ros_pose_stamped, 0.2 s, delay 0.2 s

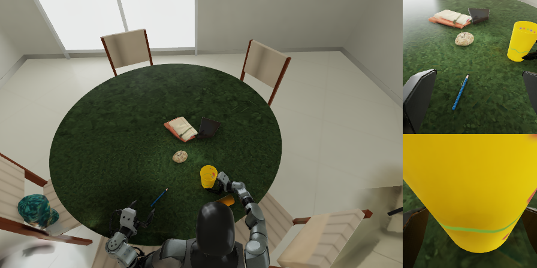R 373 21 28, 27 90 -33, 94 -33 -13, 81. L 152 292 220, 92 -30 -27, -31 -95 2, 82. Camera -93 56 1030, 63 3 -78, 8 -100 2
right_pose: {position: {x: 0.3729, y: 0.0211, z: 0.0282}, orientation: {x: -0.686, y: -0.442, z: -0.439, w: 0.376}}
right_gripper: {position: 0.0813}
left_pose: {position: {x: 0.1521, y: 0.2924, z: 0.2199}, orientation: {x: 0.787, y: -0.118, z: 0.598, w: 0.100}}
left_gripper: {position: 0.0817}

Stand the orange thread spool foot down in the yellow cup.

right_pose: {position: {x: 0.3669, y: 0.0003, z: 0.0497}, orientation: {x: -0.686, y: -0.441, z: -0.442, w: 0.375}}
right_gripper: {position: 0.0818}
left_pose: {position: {x: 0.1521, y: 0.2924, z: 0.2200}, orientation: {x: 0.787, y: -0.118, z: 0.598, w: 0.100}}
left_gripper: {position: 0.0818}
